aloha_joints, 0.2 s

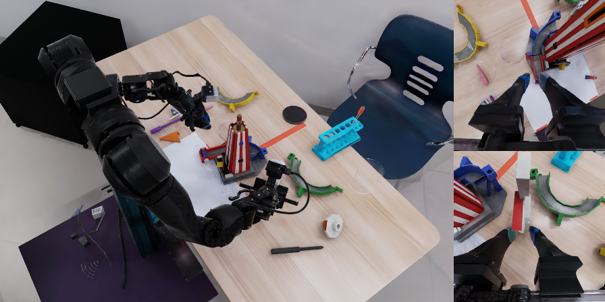R joints 21 26 -33 48 20 25 -10, 364 -151 36, 58 41 -70, 57 -82 0, 23. L joints -6 -29 26 98 -34 0 55, 301 94 118, 46 -34 -82, -46 -88 11, 16. Camera -98 -572 1094, 33 47 -82, 83 -56 1
[-0.109, -0.507, 0.457, 1.711, -0.594, -0.003, 0.964, 0.17, 0.373, 0.447, -0.584, 0.839, 0.355, 0.431, -0.166, 0.24]

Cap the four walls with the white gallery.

[-0.109, -0.507, 0.457, 1.711, -0.594, -0.003, 0.964, 0.18, 0.338, 0.488, -0.552, 0.957, 0.396, 0.415, -0.243, 0.00]
